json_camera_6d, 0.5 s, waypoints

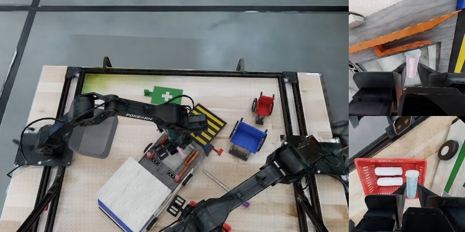R 59 333 874, -9 36 93, -83 -55 13, 22. L 20 127 1026, 11 55 83, 82 -52 24, 22. Camera 1013, -1 -42 -91
{"right": {"position": [0.059, 0.333, 0.874], "rotation": [-0.554, 0.754, -0.351, -0.827, -0.547, 0.130], "gripper": 0.022}, "left": {"position": [0.020, 0.127, 1.026], "rotation": [-0.564, -0.655, 0.504, 0.819, -0.523, 0.237], "gripper": 0.022}}

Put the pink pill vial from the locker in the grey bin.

{"right": {"position": [0.059, 0.333, 0.874], "rotation": [-0.554, 0.754, -0.352, -0.827, -0.547, 0.130], "gripper": 0.000}, "left": {"position": [0.016, 0.099, 0.977], "rotation": [-0.564, -0.655, 0.503, 0.819, -0.522, 0.238], "gripper": 0.000}}
